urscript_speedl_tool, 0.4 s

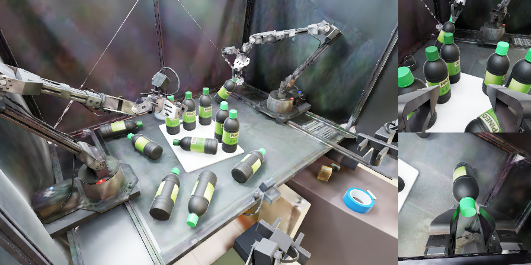R 200 433 1109, -28 95 15, 47 0 88, 28. L -76 390 714, 64 33 70, 74 -1 -67, 66. Camera 604, 0 59 81, 100 0 0

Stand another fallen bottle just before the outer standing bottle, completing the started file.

speedl(in_tool([0.073, -0.027, -0.087, 0.01, -0.28, -0.02]), a=5) # right
rq_move(255) # right
speedl(in_tool([0.000, 0.000, 0.000, 0.00, 0.00, 0.00]), a=5) # left
rq_move(3) # left
